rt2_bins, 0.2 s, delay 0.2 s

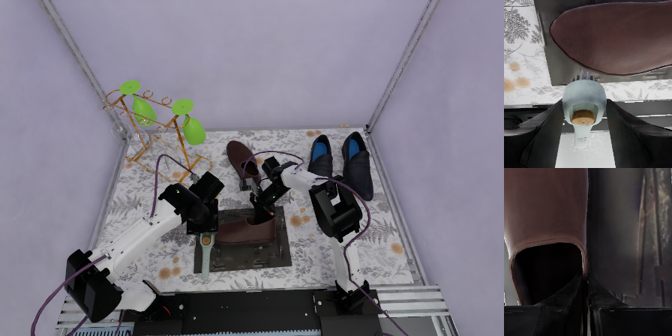R 276 -27 48, -36 70 -62, 84 -5 -55, 3. L 197 132 159, 24 -6 -97, 2 -100 7, 43. Camera -123 -7 973, 56 -1 -83, -2 -100 0

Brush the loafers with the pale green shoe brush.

0 128 128 128 128 128 128 255 127 106 126 127 120 129 255
